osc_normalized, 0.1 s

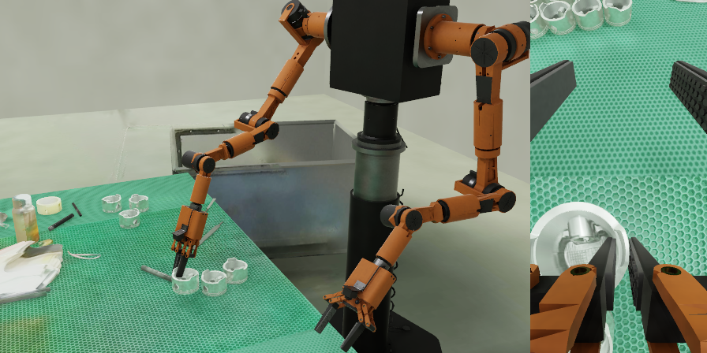R 605 -202 90, 39 7 -92, 19 -98 0, 9. L 559 391 174, 75 0 -67, -1 -100 -1, 72. Base. Camera 1275 1103 913, -57 -75 -34, -80 60 0

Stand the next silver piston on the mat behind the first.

[0.000, -0.007, -0.072, -0.002, 0.001, -0.005, 1.00, 0.000, 0.000, 0.000, 0.000, 0.000, 0.000, -0.99, 0.000, 0.000, 0.000]
